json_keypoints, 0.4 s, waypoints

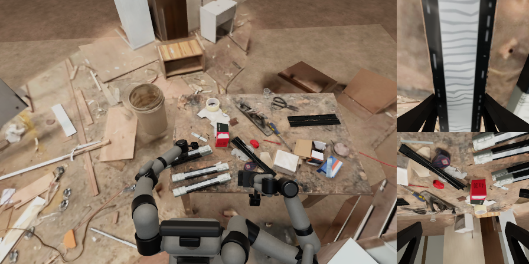R 274 -251 378, 54 2 -84, 1 100 3, 89. L 531 104 66, 0 0 -100, -94 -34 1, 45. Camera -117 -41 1350, 55 3 -84, 2 -100 -2
{"right": {"points": [210.1, -253.2, 479.5, 273.6, -305.0, 376.3, 275.2, -196.2, 380.1]}, "left": {"points": [532.0, 104.5, 185.5, 500.7, 93.2, 65.7, 562.1, 115.6, 65.3]}}

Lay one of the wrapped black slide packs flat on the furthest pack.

{"left": {"points": [532.1, 107.3, 163.4, 507.8, 98.8, 43.6, 555.1, 115.9, 43.3]}}
